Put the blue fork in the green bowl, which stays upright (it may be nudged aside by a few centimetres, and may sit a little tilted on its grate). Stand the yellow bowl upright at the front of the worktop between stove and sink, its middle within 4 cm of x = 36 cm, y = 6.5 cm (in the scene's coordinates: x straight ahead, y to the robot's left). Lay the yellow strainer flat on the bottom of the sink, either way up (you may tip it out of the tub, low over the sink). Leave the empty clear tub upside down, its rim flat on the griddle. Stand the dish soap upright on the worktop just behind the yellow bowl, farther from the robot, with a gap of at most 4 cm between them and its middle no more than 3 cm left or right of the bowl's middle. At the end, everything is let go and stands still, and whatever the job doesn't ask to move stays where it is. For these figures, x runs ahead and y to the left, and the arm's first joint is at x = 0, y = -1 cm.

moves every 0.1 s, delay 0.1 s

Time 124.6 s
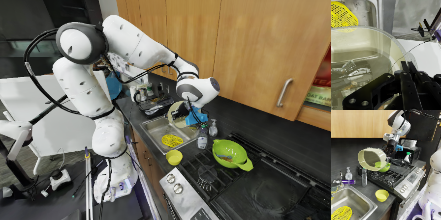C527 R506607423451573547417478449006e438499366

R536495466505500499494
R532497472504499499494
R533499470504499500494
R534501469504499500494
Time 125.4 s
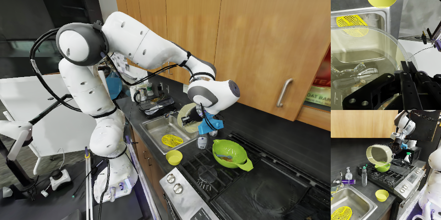C527 R520605405457573552414484451006e444499364

R537505462503498500494
R532504469503498500494
R532506468503499501494
R533507465503498501494
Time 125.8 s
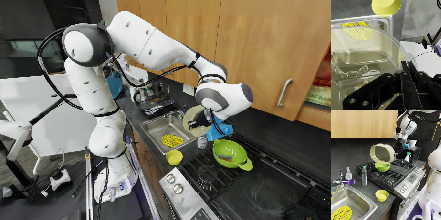C527 R527605395458573553413486452006e449500364

R536508461503498500494
R531508467503498500494
R532509466503498501494
R533509464503498501494
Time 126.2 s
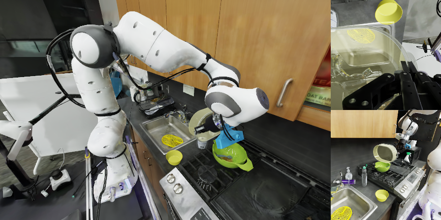C527 R533606386460574554413487453006e456501362

R536510460503498500494
R531509467503498500494
R531510465503498501494
R532511464503498501494
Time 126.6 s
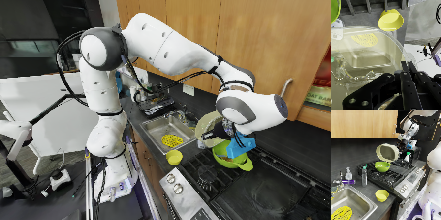C527 R540607376461574555412488454006e463503361

R535512459503498501494
R530512466503498501494
R531513464503498501494
R531515463503498500494
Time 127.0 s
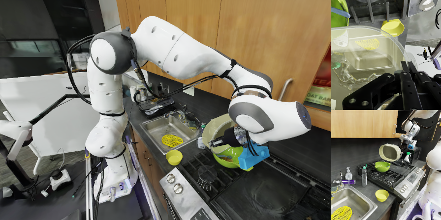C527 R547609366462573556411488455006e470507359

R534515459503498500494
R529514465503497500494
R529515464503497501494
R530517462503497501494
